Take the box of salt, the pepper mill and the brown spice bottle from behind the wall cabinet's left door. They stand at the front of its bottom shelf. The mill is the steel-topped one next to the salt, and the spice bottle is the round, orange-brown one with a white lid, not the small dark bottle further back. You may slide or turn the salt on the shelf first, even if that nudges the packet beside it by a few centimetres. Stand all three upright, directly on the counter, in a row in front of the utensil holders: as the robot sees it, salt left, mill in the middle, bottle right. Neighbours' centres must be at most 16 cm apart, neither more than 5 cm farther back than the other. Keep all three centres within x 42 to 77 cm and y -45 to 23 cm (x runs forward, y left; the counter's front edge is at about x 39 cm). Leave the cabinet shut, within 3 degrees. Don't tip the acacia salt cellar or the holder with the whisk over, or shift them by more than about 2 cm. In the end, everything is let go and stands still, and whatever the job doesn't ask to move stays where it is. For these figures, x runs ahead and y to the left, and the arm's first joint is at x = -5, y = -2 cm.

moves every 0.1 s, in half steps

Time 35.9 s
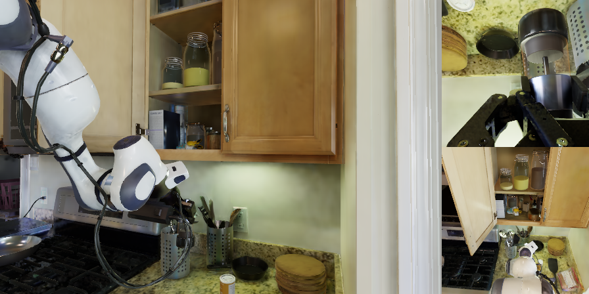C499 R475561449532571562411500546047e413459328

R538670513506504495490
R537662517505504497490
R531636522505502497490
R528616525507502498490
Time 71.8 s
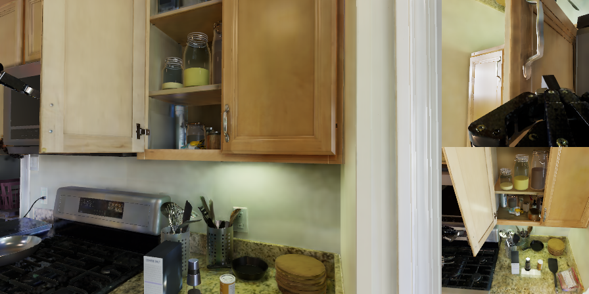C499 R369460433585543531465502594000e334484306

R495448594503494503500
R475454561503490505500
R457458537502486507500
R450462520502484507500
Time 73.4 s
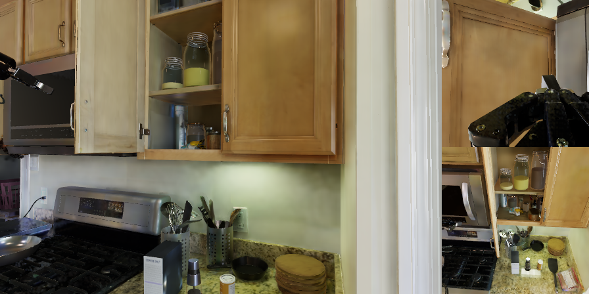C499 R367453443582545535461500592000e341480319

R515502486501498498500
R529502473
R544500459501494498500
R552502451500490500500
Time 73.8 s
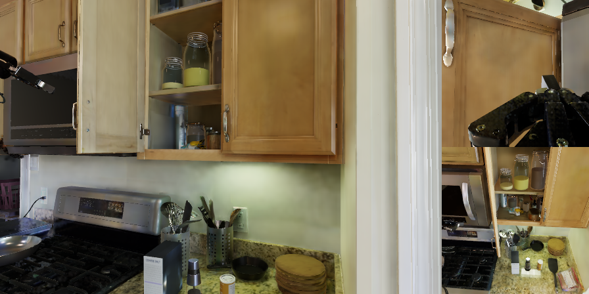C499 R370453440582545535461500592000e340480314

R558504444500490500500
R561510443500490500500
R569512444498488499500
R577514444499486498500
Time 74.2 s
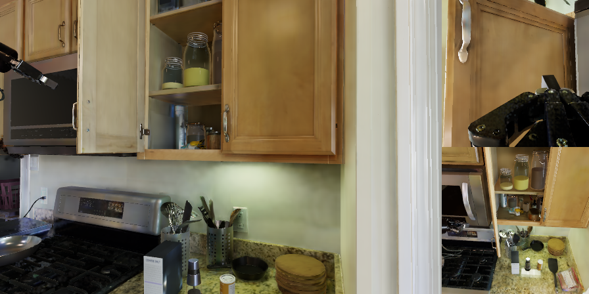C499 R378451432580546539457499590000e338478302

R588516445498484499500
R596520445498482499500
R595522447498482499500
R597524454496482499500
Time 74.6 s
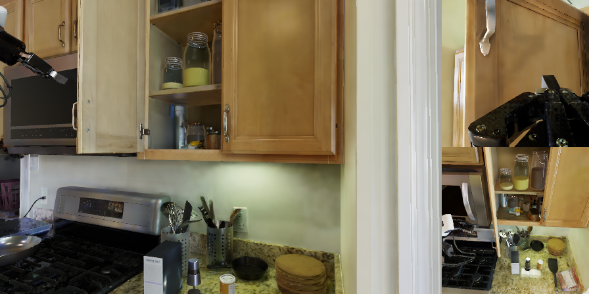C499 R390450425576547544451498587000e339475289

R598526458496482499500
R596528464496482499500
R599530469496480499500
R599532476496480499500
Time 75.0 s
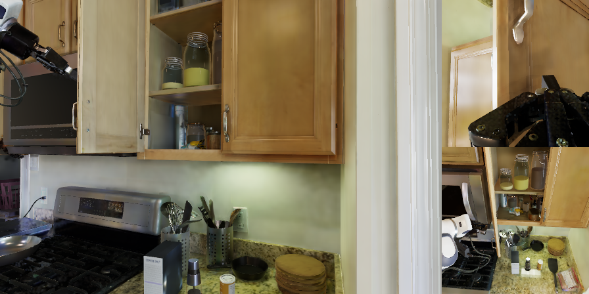C499 R404449419573547550445498583000e342473281

R598534481494480500500
R597536490494478500500
R600536494493478502500
R598536500493478502500
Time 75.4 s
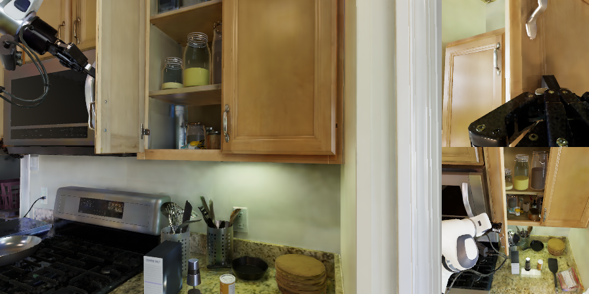C499 R419449416569548555438499579000e347470276

R594538507493478502500
R592540515495478503500
R588542520495478503500
R586544528493478502500
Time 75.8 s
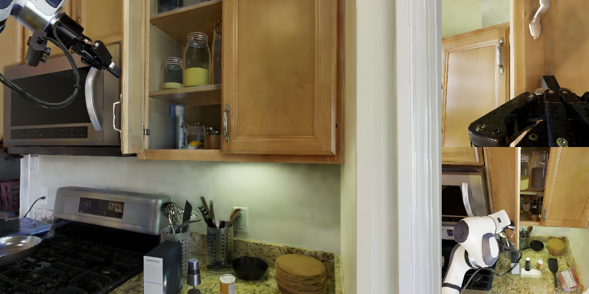C499 R435448415564549559433499574000e354464275

R584544534493476504500
R582544539493476504500
R580544547494476505500
R578544555494476505500
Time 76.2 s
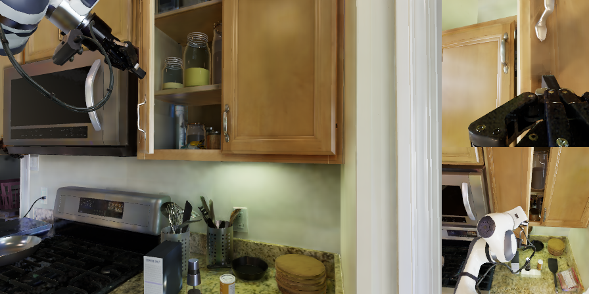C499 R450449417560550563428500569000e363459277

R572542559494476505500
R567540568494474507500
R565538574494474507500
R564536580494474507500
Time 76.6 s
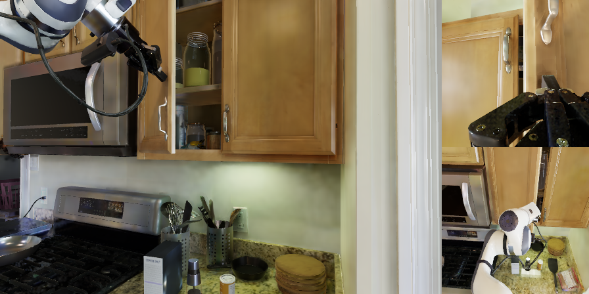C499 R463449421554552566422500563000e374453281

R561536587494474505500
R559536595494474505500
R556538598494476505500
R552538603494476505500
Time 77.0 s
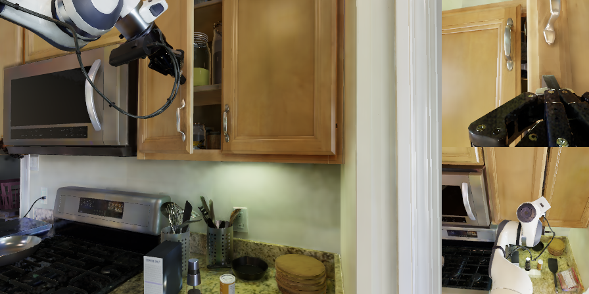C499 R476449429548554570418500557000e386450288

R551538609494476505500
R545538607495476503500
R537538605495476503500
R526538600494478505500
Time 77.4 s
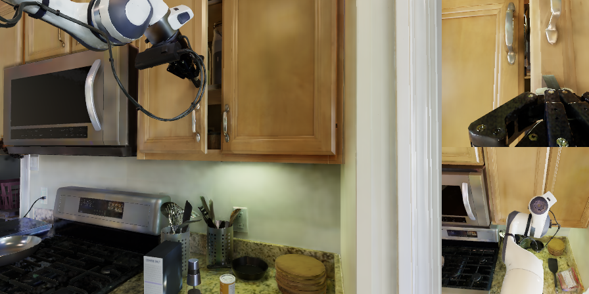C499 R486449438542554573413500550000e397449297

R509538582494482505500
R500540575493484504500
R494542569493486504500
R491544566493486504500
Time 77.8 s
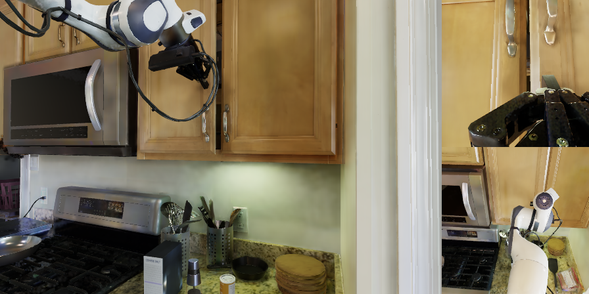C499 R491448444539554574412500547000e403449302

R487546559493486504500
R483546556493488504500
R482546553493488504500
R480546552492488506500
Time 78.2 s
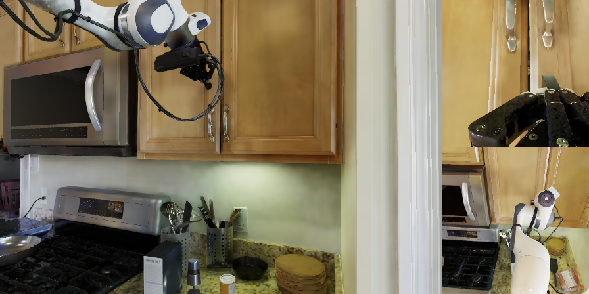C499 R493448447538554575411501545000e406450305

R482548553492488506500
R482548553493488504500
R481550549494490505500
R476550545494490505500
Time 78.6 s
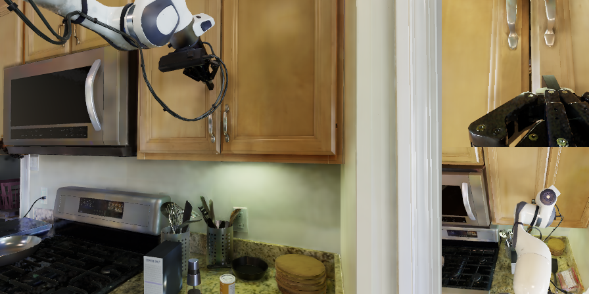C499 R494448450536555575410500543000e408451308

R471550539494492505500
R470548537493492504500
R468548536493492504500
R469550534493492504500
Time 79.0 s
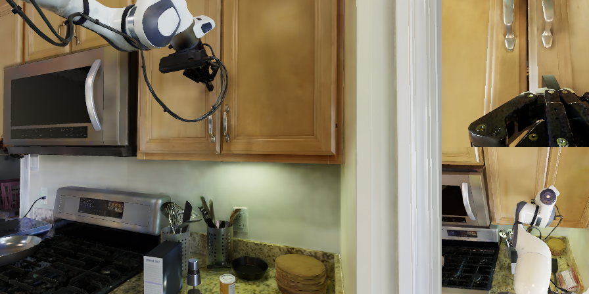C499 R493449451535556575409500542000e409451308

R474542530495494503500
R486530519
R496516505
R501504496
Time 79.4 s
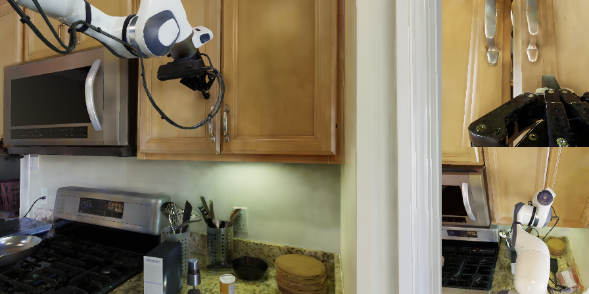C499 R491454455532558575408499539000e410451310

R504498495
R502496494
R499496496
R499496496
